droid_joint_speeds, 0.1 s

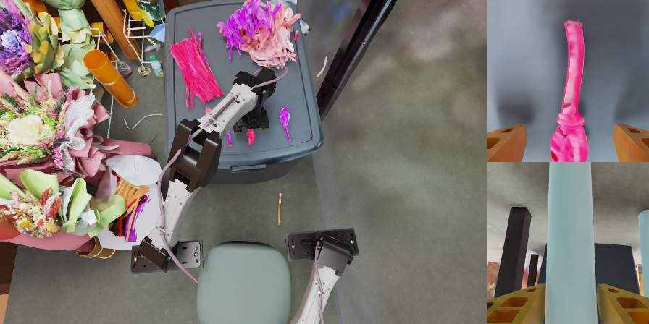R joints 154 197 139 -80 15 -17, -235 -70 -288, 75 -9 -65, 6 100 -6, 35. L joints -36 142 122 -69 -1 -40, 395 -50 16, 3 1 -100, 7 -100 -1, 59. Camera 2 -2 822, 32 -2 -95, -8 -100 -1

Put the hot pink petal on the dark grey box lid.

[0.00, 0.00, 0.00, 0.00, 0.00, 0.00, 1.00, -0.10, -0.13, 0.08, -0.27, 0.01, -0.06, 0.37]
